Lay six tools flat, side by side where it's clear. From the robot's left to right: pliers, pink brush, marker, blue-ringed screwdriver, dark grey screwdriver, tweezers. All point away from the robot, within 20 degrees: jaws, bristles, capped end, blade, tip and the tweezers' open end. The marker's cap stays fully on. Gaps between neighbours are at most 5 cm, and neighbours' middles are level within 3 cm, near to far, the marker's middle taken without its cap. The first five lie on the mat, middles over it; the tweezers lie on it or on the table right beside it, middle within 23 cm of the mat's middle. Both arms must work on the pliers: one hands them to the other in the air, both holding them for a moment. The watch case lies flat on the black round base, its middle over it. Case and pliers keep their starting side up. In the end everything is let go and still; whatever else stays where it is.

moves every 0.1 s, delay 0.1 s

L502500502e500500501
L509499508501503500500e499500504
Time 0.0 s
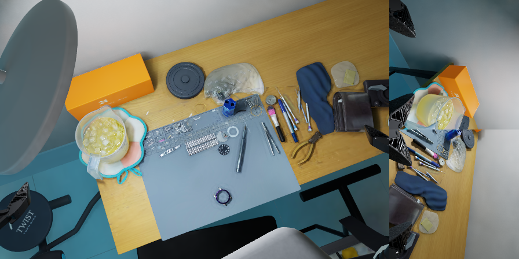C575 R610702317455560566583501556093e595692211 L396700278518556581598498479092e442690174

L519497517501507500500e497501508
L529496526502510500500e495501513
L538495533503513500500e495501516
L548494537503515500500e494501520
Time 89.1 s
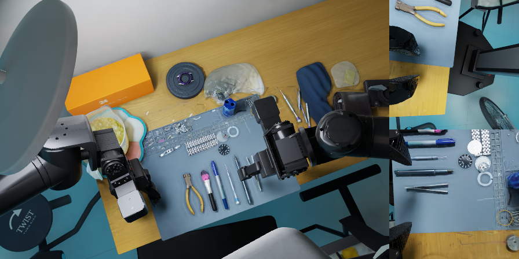C575 R546727283500600500596500529093e624632271 L471727258520589459410500456031e403629235

R506491506e504489499
R502495504e501491501
R501498502
hold
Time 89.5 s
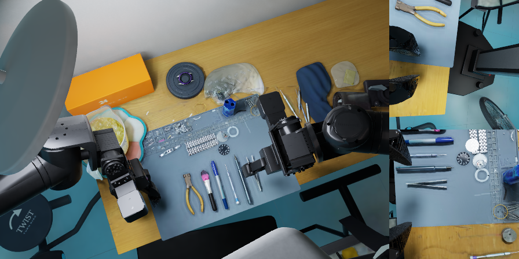C575 R548724285500600500596500529093e625629270 L471727258520589459410500456031e403629235

hold
hold
hold
hold
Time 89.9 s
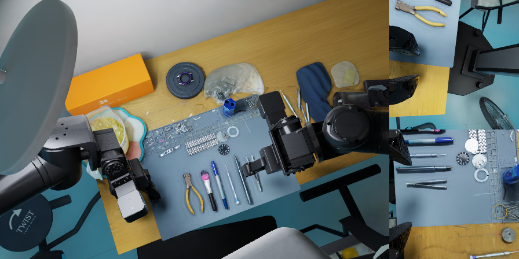C575 R548723285500600500596500529093e625629270 L471727258520589459410500456031e403629235

hold
hold
hold
hold
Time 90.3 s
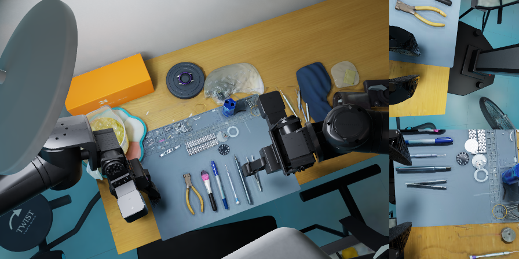C575 R548723285500600500596500529093e625629270 L471727258520589459410500456031e403629235

hold
hold
hold
hold
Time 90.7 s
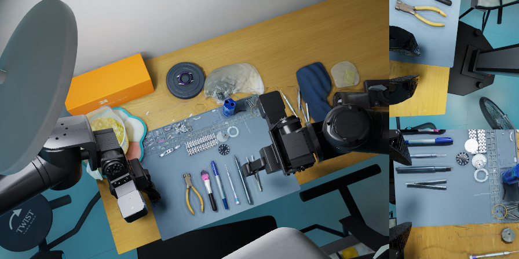C575 R548723285500600500596500529093e625629270 L471727258520589459410500456031e403629235

done
